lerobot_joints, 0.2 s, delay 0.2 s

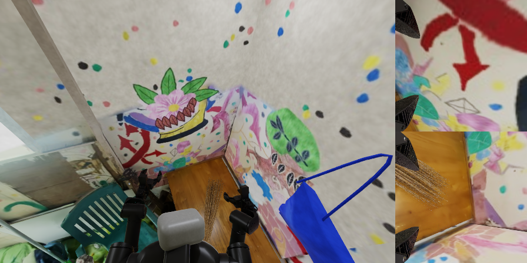R joints 1 -2 -15 -137 39 72 66, 458 -313 208, 76 22 -61, 23 -97 -6, 92. L joints -2 10 3 -119 10 42 -5, 599 249 242, 96 -11 -26, -12 -99 -1, 92. Camera -49 -45 1340, 69 -2 -72, 0 -100 3
{"right_j1.pos": 1.0, "right_j2.pos": -2.4, "right_j3.pos": -15.1, "right_j4.pos": -137.0, "right_j5.pos": 38.7, "right_j6.pos": 72.0, "right_j7.pos": 65.9, "right_grip.pos": 100, "left_j1.pos": -2.5, "left_j2.pos": 10.2, "left_j3.pos": 3.3, "left_j4.pos": -118.9, "left_j5.pos": 9.5, "left_j6.pos": 42.3, "left_j7.pos": -4.8, "left_grip.pos": 100}

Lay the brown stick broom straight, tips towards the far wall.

{"right_j1.pos": 10.1, "right_j2.pos": 0.1, "right_j3.pos": -9.6, "right_j4.pos": -145.3, "right_j5.pos": 32.2, "right_j6.pos": 78.4, "right_j7.pos": 51.2, "right_grip.pos": 100, "left_j1.pos": -2.5, "left_j2.pos": 10.2, "left_j3.pos": 3.3, "left_j4.pos": -118.9, "left_j5.pos": 9.5, "left_j6.pos": 42.3, "left_j7.pos": -4.8, "left_grip.pos": 100}
